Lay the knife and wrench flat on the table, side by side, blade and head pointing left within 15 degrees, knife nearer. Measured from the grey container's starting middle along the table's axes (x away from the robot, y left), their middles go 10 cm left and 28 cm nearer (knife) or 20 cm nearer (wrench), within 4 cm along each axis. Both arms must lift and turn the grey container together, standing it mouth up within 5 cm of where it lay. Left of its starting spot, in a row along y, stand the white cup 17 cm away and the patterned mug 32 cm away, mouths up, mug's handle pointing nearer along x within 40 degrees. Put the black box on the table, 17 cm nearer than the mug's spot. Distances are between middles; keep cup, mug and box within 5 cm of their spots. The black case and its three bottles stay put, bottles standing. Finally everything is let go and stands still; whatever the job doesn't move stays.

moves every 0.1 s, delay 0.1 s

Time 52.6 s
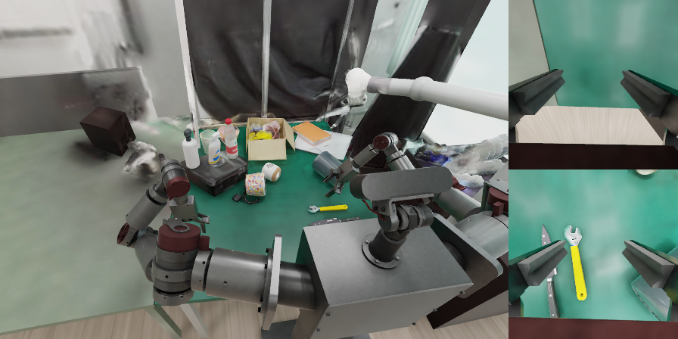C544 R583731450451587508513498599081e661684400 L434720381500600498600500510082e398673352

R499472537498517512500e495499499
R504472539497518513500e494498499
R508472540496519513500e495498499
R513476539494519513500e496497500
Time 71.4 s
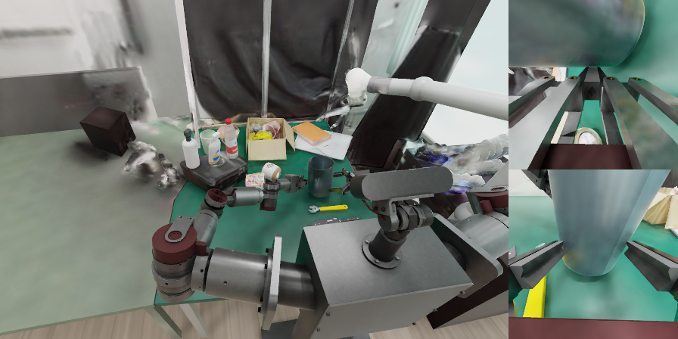C544 R590736464413542526526493596086e646697380 L564737468557557560487578438000e463666379

R500510498 L502510498
R500508498500499498500 L502507498499500500500
R499506498 L501506498e504497501
R500505498 L501505498499501501500
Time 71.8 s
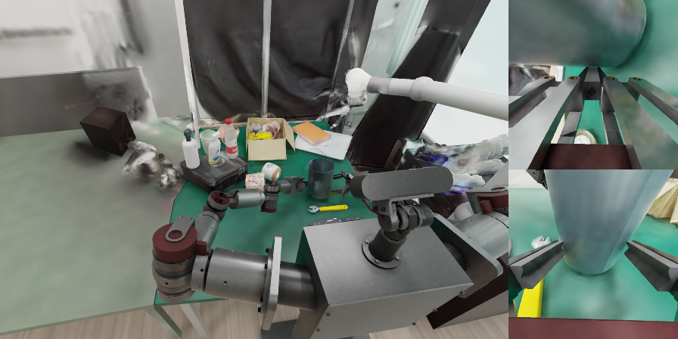C544 R590740463415546526525492597086e646698380 L565740467556558559489577437000e465668379

R503503498500500499507 L497501499
R506501497 L495499499e492504500
R508500497 L491500500e488507499
R510500498 L489501500
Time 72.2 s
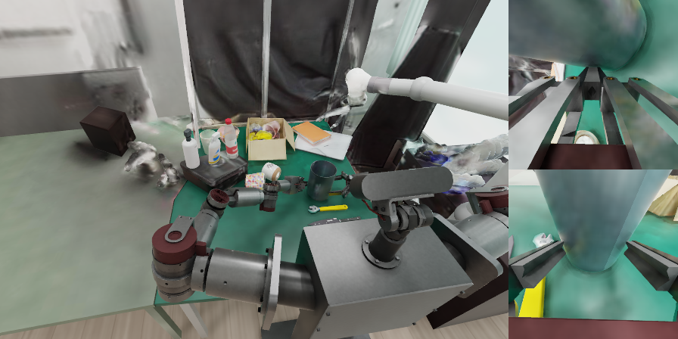C544 R591741462415547524524492597085e647698380 L565739467557558558485577438000e464666379

R506500499 L492502499
R506498499 L493498501
R506496499 L494496500
R506497499 L493495501
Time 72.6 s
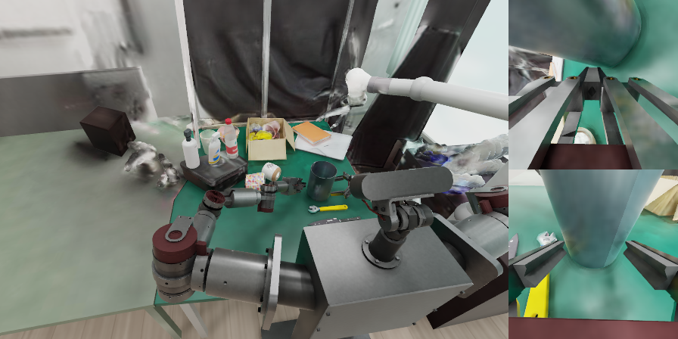C544 R593740461415547524523492597084e648698379 L562740466557558557486576437000e461667380

R506497499 L493495501
R504498499 L495496501
R504495499 L494493501
R506492499 L493489501
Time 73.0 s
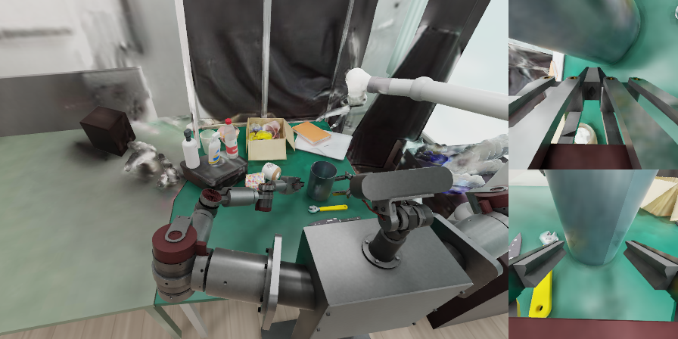C544 R595739460415547524523492597084e648699379 L560738465557558557486576437000e458666380

R504495499 L494491502
R503494500 L496491502
R504491499 L496489500
R503494500 L496492502
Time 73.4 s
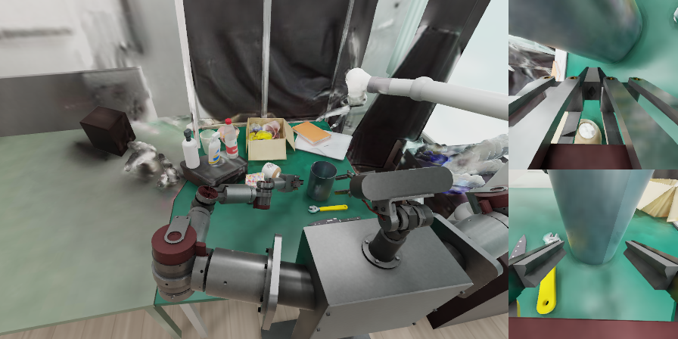C544 R597736460415547524524493597084e648699379 L558734465558558557486576437000e455663382

L498497502
hold
hold
hold
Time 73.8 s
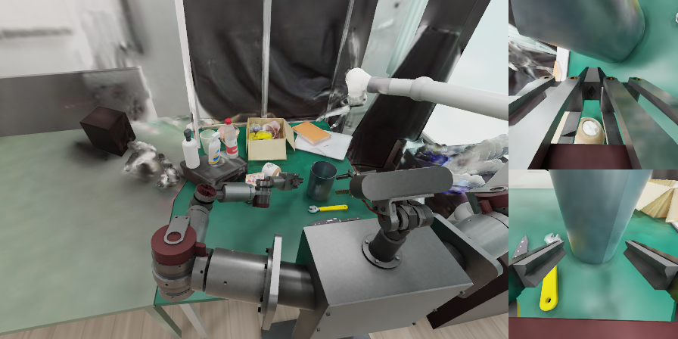C544 R598736459415547524524493597084e648699380 L558732466557558558486576437000e454662382

hold
R501496501499500499500e499499502
R503485502498501497500e497496504
R505471504498503494500e493493507
R507459505498505492500e490490510
R508453504497507491500e490488512
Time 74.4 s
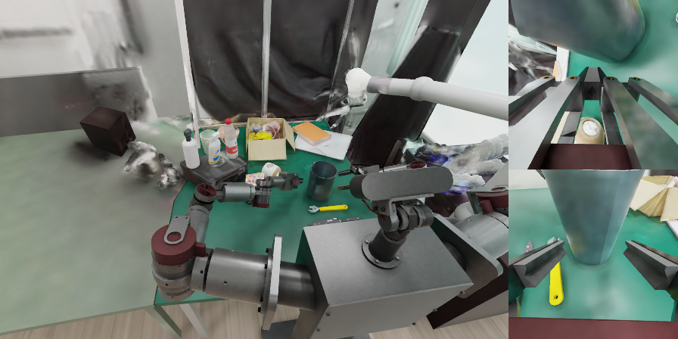C544 R600727460419553525527495596084e647697382 L558732466557558558486576437000e454662382

R508451502498509492500e490487512
R506455500499509493500e490488510
R505463498500508495500e493490508
R504477499501506497500e496494505
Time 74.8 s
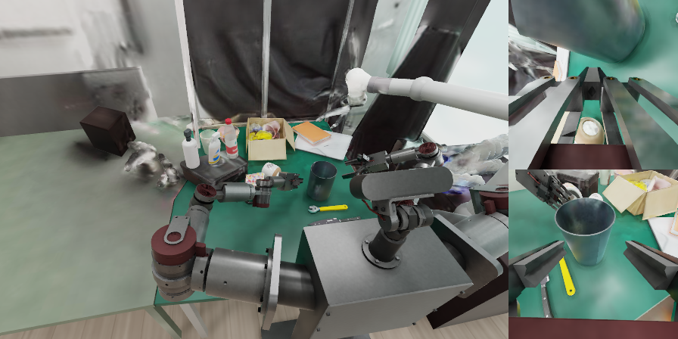C544 R603709460429562533539496592084e643692386 L558732466557558558486576437000e454662382

R502490500e498498502
R500498500
hold
hold
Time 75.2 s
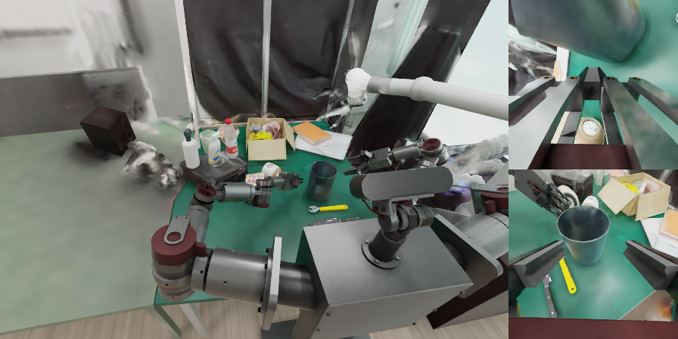C544 R604705460432563536543495590084e642691387 L558732466557558558486576437000e454662382

hold
R495500505498501500500e498497502
R485502516496505499500e492492505
R475503528494510497500e486488506
R469502533494512495500e483485507
R473500531497511494500e484485507
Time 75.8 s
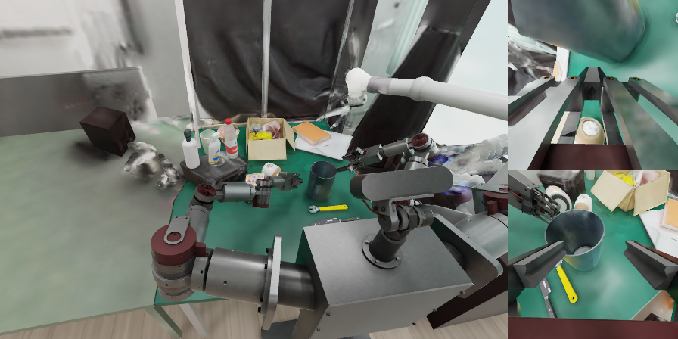C544 R597706468437568538552501585084e639688389 L558732466557558558486576437000e454662382

R482498521500507496500e489489504
R492498508e495496501
R498499501
hold
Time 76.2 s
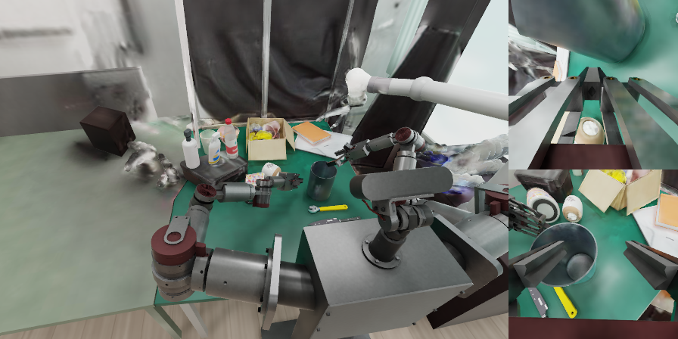C544 R591706475444571542559500580084e635684390 L558732466557558558486576437000e454662382

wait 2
L499501499e499501500
L497501498501499501500e499499501
L495502496502498503500e499495502
L494502495504499506500e500491503
L492500496505499506500e500488504
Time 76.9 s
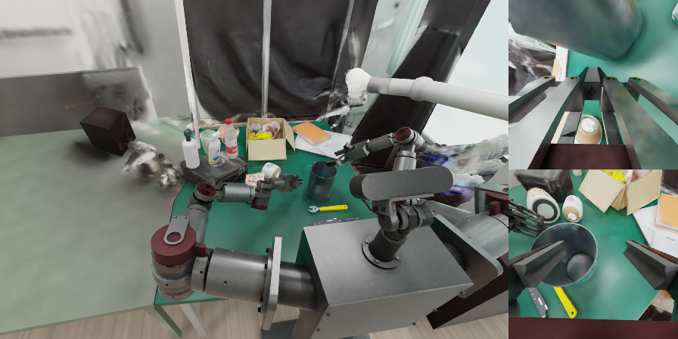C544 R591706475444571542559500580084e635684390 L557733465555559560485577438000e454660383

L491497496505499505500e498487504
L490493496507498504500e498486504
L491491495508498502500e498484504
L492488493509500502500e497484504
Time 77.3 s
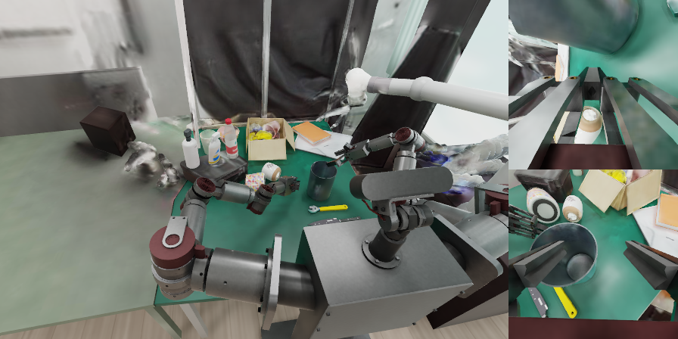C544 R591706475444571542559500580084e635684390 L553732462549557566483581443000e453655384

L494486492508500499500e497485503
L496485490507501497500e497485503
L498486489506501496500e498486502
L499487489505502496500e498488502
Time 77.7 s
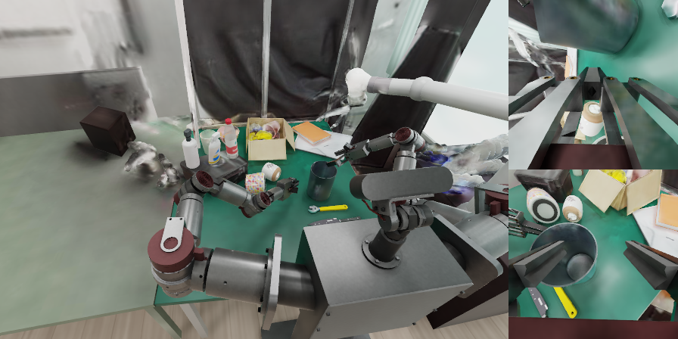C544 R591706475444571542559500580084e635684390 L551727458551548571486586452000e452649385

L501489488504502496500e498490501
L501491491502502497500e498493501
L501495494e498495501
L499497498e499498500
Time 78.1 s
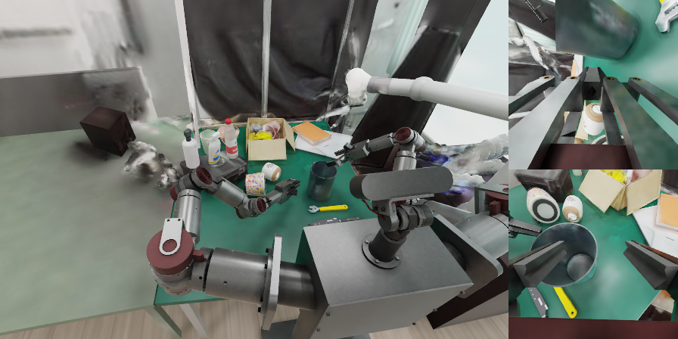C544 R591706475444571542559500580084e635684390 L551723454555543572489589456000e452645386

hold
hold
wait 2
L503500499500500499500e502501500
L509500495499500498500e509497500
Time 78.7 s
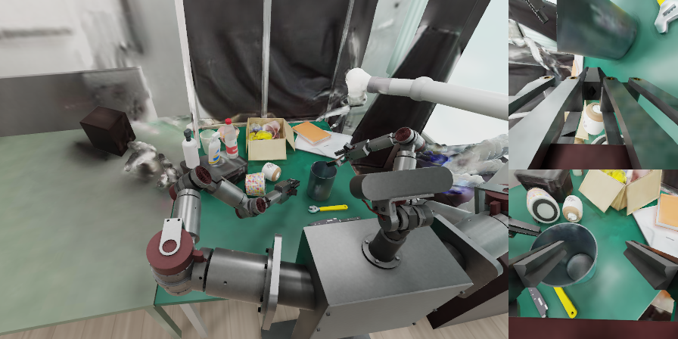C544 R591706475444571542559500580084e635684390 L551723453555542572489589456000e452644386

L516499490498501497500e518490501
L522498488498502496500e527484500
L524497487498502496500e533480498
L525495487498502497500e538477496
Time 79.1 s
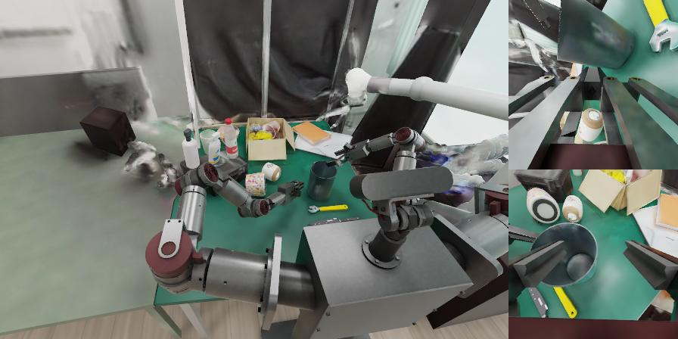C544 R591706475444571542559500580084e635684390 L557723450558542570495588452000e460640386

L521494489498501497500e539476493
L517494492499501498500e540476490
L512492497500500498500e537479488
L509491500501500499500e534481486
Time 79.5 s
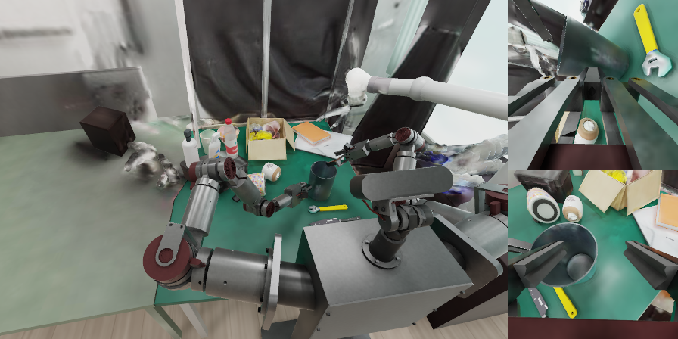C544 R591706475444571542559500580084e635684390 L564721445560541568500586448000e475631383

L506491502502500499500e528485487
L504492503502500499500e521489489
L502495502e512494493
L501497500e504497497
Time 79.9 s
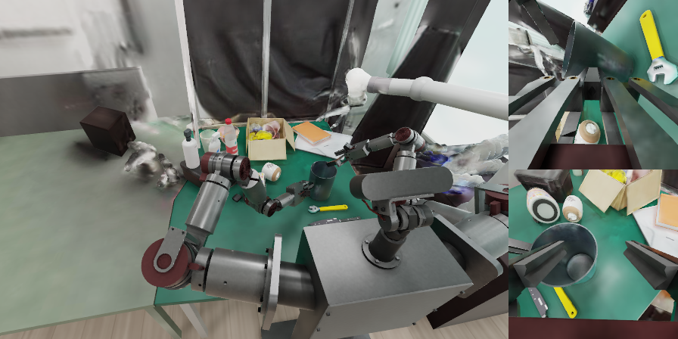C544 R591706475444571542559500580084e635684390 L566719446561539569502586449000e485626378

hold
hold
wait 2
R499505501500500500490 L503500503500500500490
R497510502 L506499506
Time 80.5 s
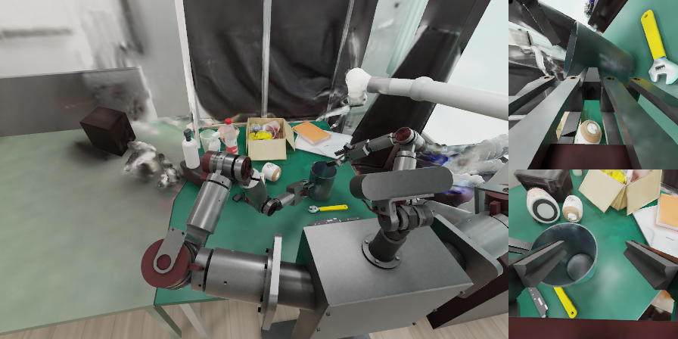C544 R591706476444571542560499580082e635684390 L566718446561539569502586449000e486625378

R497512503500500500461 L507499507501500499500
R497513502500500500467 L507498508e493509505
R497512501499500500478 L503501504e490507506
R497513501499500500495 L499502502
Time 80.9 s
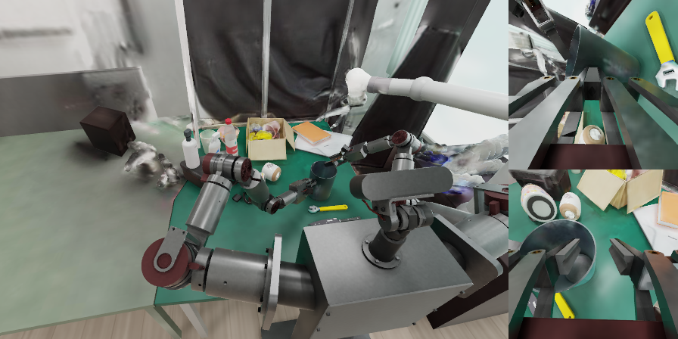C544 R589711477444571542560499580044e635686389 L570717449561538569502587451000e486627378

R498512502
R498511501
R498508500 Le492504504
R499504500500499500460 Le492504504
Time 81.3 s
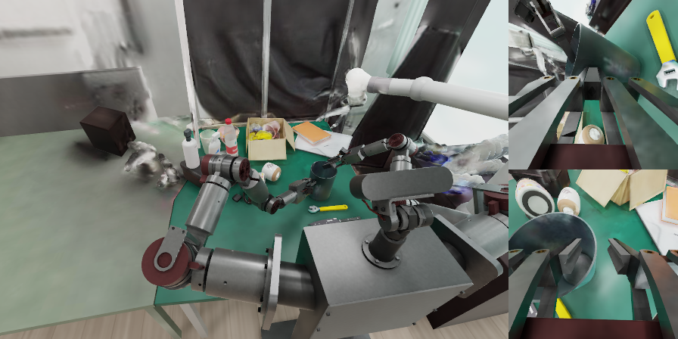C544 R589715478444572542560500580042e635687388 L570717449561538569502587451000e484627379

R500501500500499500460
R500499500500500500471
R500500500500500500490
R500500500500500500491
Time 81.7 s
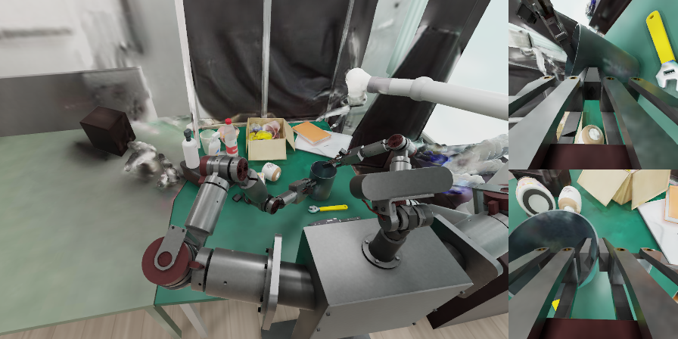C544 R588716477444572541559500581010e635687387 L569718449561538569502587450000e483628379

R500500500500500500491
L502500503
L504500505
L505500506
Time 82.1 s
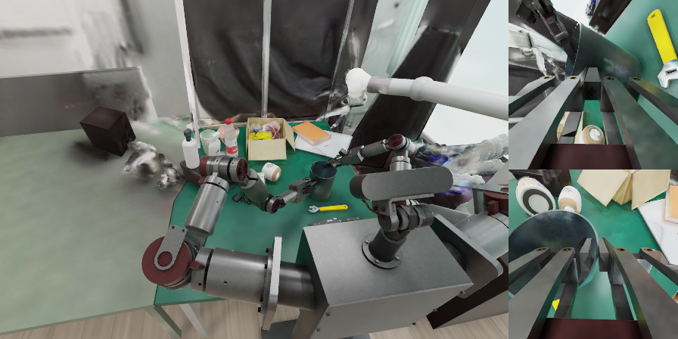C544 R588716477444572541559500581010e635687387 L570717450561538569502587450000e482629380

L505500505
Re505503501 L503500502e494507503
R500494500e505500503 L501494500501500499500e491503504
R500488500 L500489501
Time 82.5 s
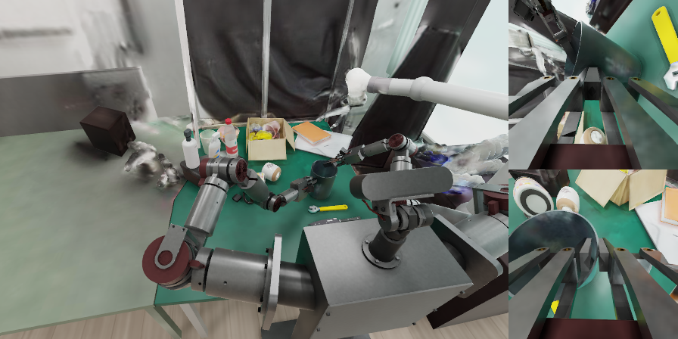C544 R589715478444572542560499580010e636687388 L571717452561538569502587450000e482630380

R500493499 L500492501
R500490500 L500490501502500499500
R499487500 L500487500
R499491500 L501490500
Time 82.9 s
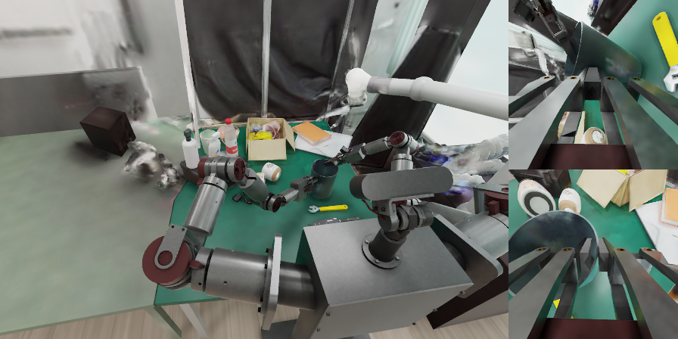C544 R589712477444572541559499581010e636686389 L571715451562537570503587451000e481629380

R499496500 L501495501e495502502
Le495504503
hold
hold
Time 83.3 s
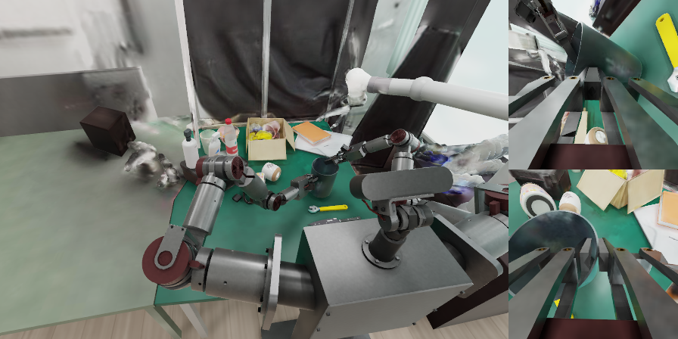C544 R589710478445572542559499580010e636685390 L571713451561536570503588452000e479628381

hold
R503500504 L503499505
R506500508 L507500510501500499500
R506500508 L507500509
R506500508 L507500509
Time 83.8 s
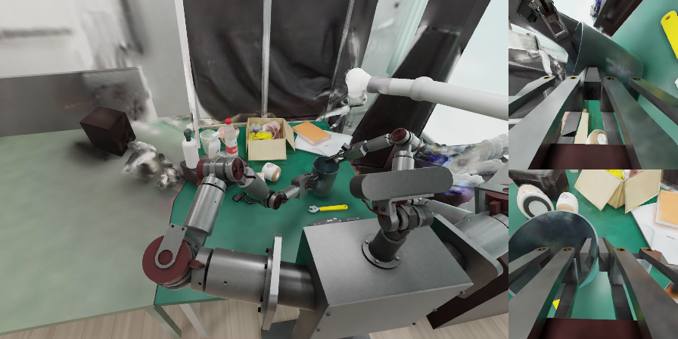C544 R591710480445572542560499580010e637684391 L573713454562535570504588452000e480630381

R507500510 L508500511
R505499507 L506500507
R505499507 L506501507501499499500
R507500509 L508500510e499513501
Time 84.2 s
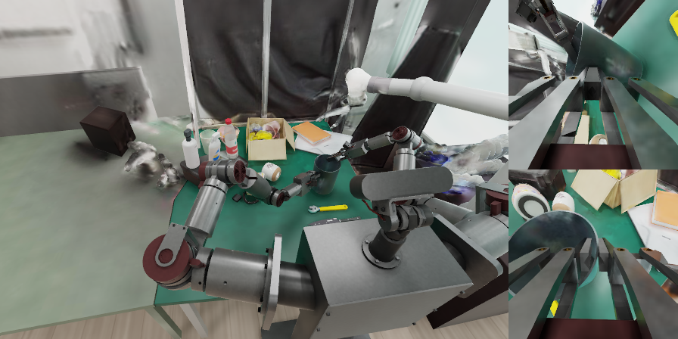C544 R594710484445572542560499580010e639683394 L576713457562535571504588453000e481633381

R505500506 L506501506e496510502
R505499508 L505501507
R506499510 L507500510
R505499507e509498505 L505500507
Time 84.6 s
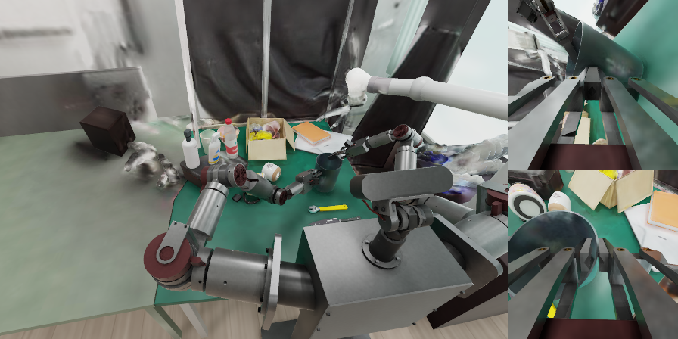C544 R596710487445572542560499580010e642681396 L578713461561534571505588453000e481637381

R505500507e510499505 L506500507
R507500509 L508500510
R506499506 L506501507e499512500
R506499507 L505500508501500499500e498514500
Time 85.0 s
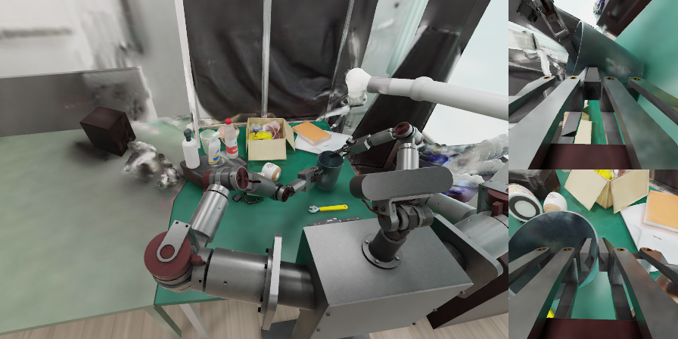C544 R599710491445572542560499580010e645679398 L581713464561534571505588453000e483640380

R506500509 L507501510
R504500507 L505501506
R505500507 L505501507
R507500509 L508500510
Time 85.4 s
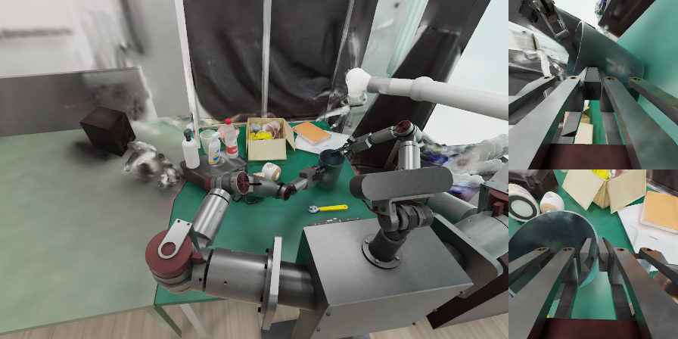C544 R602710494445572542560499580010e647677400 L583713468562533571506589454000e483645379

R505499507 L506501506
R505499507 L506502506
R507500509 L507500510501500499500
R505499506 L506502506
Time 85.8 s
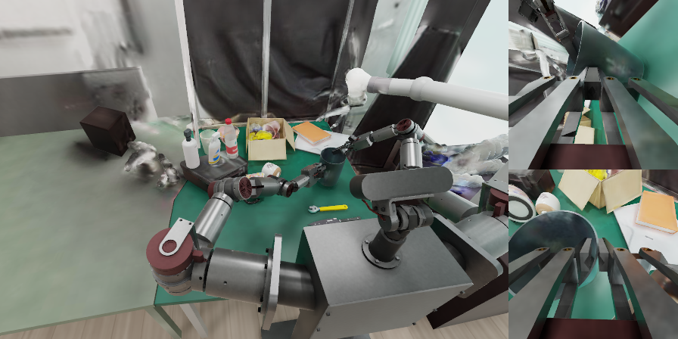C544 R604710498445572543560499580010e649674402 L586713472562533572506589454000e485649378

R503500503 L503503504
R502501503 L502502503
R502502503 L503503503
R502502503 L503502504
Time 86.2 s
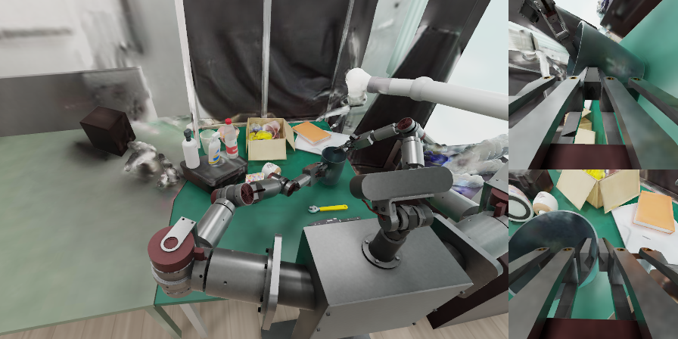C544 R606710500445572543560499580010e651672404 L588713474562532572507589455000e486655376

R502502503 L503503502
R502501503 L503502504
R502506502e507503500 L502507501
R502512502e507506499 L501511498501501503500
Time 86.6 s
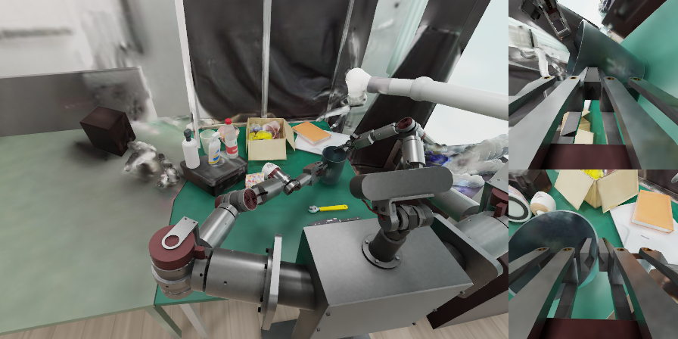C544 R607711501445572542560499580010e652671404 L589714475562532572509588454000e489658373

R502509501 L500507499
R502506501 L500504499
R501507501 L499505499499501501500
R501505500 L498504498
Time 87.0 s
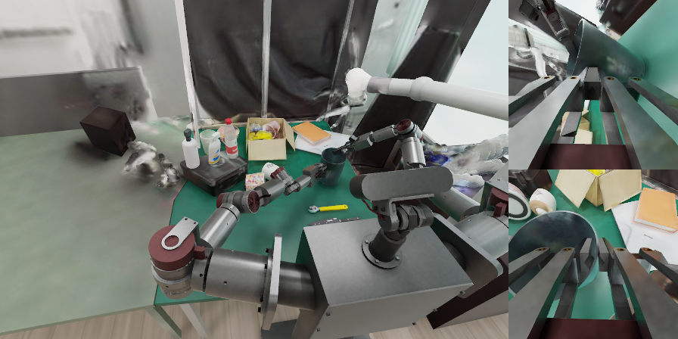C544 R607714501444572541559500580010e654672404 L588717475561533572507588454000e491659372

R501502500 L498499499
L497498498
L496499498
L496499499e492497505
